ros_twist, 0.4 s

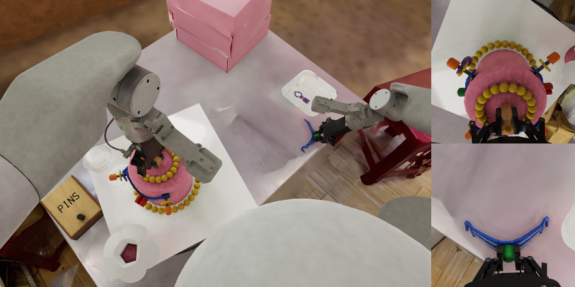R 328 -467 20, 29 35 -89, 77 -64 0, 16. L 358 44 342, -1 1 -100, -53 85 1, 14. Camera 108 37 897, 37 -19 -91, -47 -89 0

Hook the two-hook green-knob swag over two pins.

right_twist: {linear: {x: 0.000, y: 0.000, z: 0.000}, angular: {x: 0.00, y: -0.01, z: 0.00}}
right_gripper: {position: 0.002}
left_twist: {linear: {x: -0.002, y: -0.002, z: 0.000}, angular: {x: 0.00, y: 0.01, z: 0.68}}
left_gripper: {position: 0.000}
